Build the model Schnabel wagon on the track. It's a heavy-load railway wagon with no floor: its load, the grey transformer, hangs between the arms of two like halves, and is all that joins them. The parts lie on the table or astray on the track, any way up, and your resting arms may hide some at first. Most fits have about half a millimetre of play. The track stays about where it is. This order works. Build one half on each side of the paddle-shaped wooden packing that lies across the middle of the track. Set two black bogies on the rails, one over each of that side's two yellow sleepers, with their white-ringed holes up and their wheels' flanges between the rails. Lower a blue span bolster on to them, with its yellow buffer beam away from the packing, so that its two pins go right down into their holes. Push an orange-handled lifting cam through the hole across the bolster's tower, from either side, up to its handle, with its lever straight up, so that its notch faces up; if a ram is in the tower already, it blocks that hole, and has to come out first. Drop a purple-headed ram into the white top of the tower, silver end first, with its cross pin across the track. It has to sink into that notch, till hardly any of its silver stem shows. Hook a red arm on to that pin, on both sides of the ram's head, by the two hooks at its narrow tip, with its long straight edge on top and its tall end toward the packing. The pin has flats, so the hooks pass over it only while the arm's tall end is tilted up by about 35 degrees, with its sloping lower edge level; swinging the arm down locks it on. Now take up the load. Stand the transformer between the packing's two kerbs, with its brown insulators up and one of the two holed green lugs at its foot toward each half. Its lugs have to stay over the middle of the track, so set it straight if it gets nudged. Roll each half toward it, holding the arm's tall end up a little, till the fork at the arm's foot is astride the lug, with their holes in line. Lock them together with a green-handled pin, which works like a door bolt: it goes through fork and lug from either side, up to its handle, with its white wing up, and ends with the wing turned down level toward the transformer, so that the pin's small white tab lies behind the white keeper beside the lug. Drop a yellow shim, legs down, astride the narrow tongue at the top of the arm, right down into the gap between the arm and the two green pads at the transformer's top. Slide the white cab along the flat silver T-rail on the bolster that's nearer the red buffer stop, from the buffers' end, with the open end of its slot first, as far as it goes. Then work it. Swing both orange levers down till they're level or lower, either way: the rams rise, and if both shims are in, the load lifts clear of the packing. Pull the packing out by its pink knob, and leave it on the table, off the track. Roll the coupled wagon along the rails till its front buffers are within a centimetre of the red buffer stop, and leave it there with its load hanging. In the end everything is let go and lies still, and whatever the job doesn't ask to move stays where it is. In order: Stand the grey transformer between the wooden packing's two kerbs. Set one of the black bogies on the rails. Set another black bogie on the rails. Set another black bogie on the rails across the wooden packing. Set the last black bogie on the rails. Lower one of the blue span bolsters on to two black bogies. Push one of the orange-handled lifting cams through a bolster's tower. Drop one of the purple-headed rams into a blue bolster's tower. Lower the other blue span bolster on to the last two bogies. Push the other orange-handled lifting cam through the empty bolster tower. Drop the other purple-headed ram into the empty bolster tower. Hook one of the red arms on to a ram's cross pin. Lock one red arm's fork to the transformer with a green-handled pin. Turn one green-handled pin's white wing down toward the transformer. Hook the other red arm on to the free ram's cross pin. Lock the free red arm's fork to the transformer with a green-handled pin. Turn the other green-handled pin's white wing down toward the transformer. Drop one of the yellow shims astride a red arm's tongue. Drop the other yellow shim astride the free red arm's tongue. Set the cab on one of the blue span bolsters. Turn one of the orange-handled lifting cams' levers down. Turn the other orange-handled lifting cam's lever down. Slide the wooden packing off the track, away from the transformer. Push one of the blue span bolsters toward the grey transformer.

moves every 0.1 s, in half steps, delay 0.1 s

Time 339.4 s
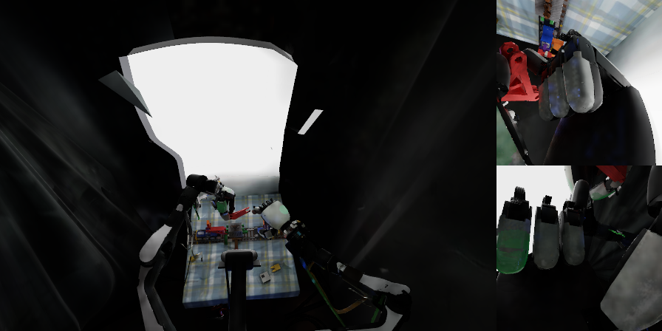C550 R502732373413550497534555424065 L472742383562544435529565571015

L522500482496504496490
L515500486496504497490
L513500489496502497490
L514500488496502497490
L516500487496502496490
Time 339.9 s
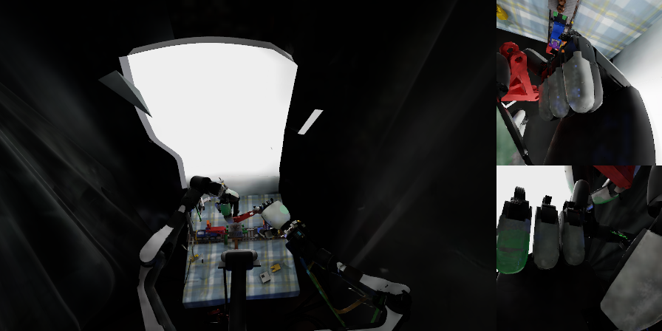C550 R503732373414550498534555424065 L476742380562540432532566568015

L514500488
L510500493
L507500496
hold
hold
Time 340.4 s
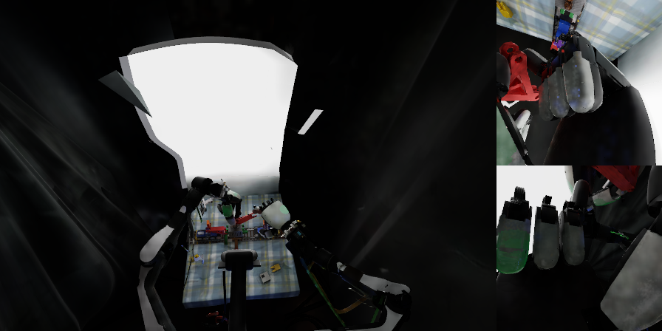C550 R503732373414550498534555424065 L477742378561539431533566567015

R476490501500500500488
R452482502500500500488
R433476500500496504476
R431480496500494504480
R452486497499496503487
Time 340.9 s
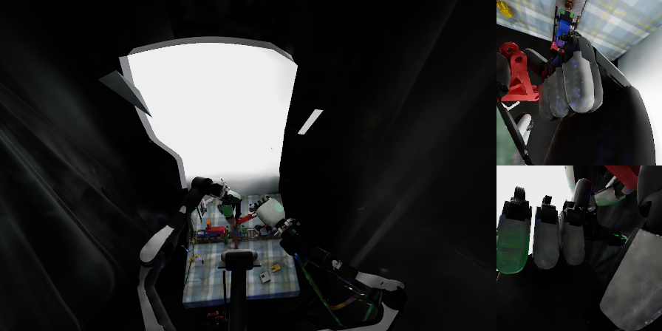C550 R496730375414551500533556424044 L478742378562538431533567567015

R467502501
R480514505
R486520507
R490520507
R489516505
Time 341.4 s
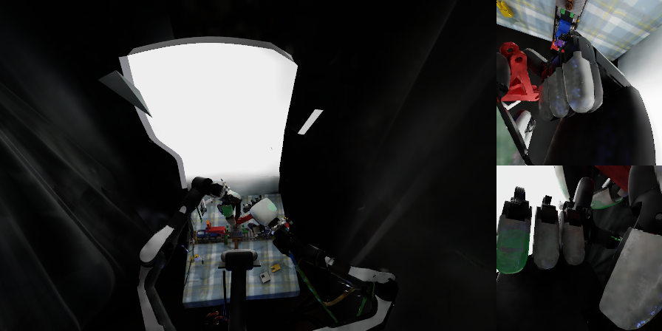C550 R491732377413550499533556424041 L478742378562538431533567567015

R491510504
R491510504
R492512506
R494512505
R495508503
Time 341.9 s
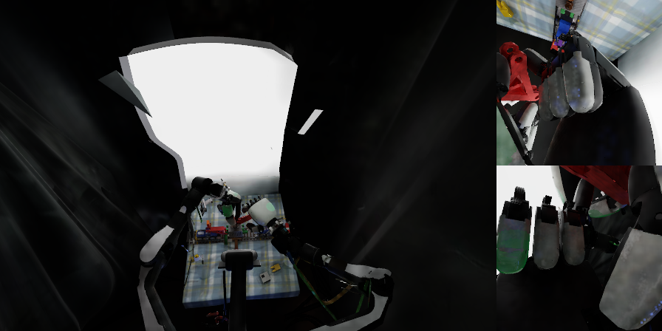C550 R490734378413550499533556424041 L478742378562538431533567567015

R496502500
R496500497
hold
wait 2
R498500501500498500468
R498500501500498500468
